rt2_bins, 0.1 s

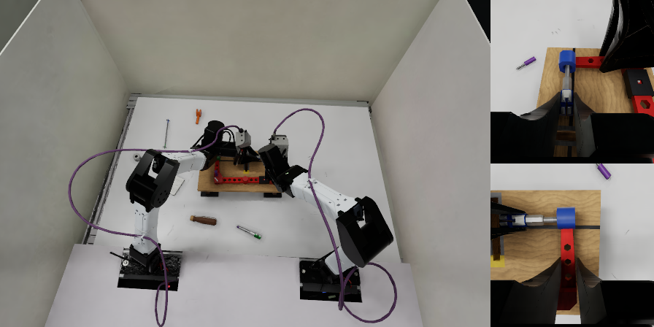R 345 -106 97, 71 4 -71, 4 -100 -1, 18. L 394 -42 100, 6 -98 -21, -100 -7 -1, 16. Camera -108 -23 984, 47 2 -88, 5 -100 0

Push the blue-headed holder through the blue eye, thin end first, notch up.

0 128 128 128 128 128 128 237 128 126 128 128 128 128 255
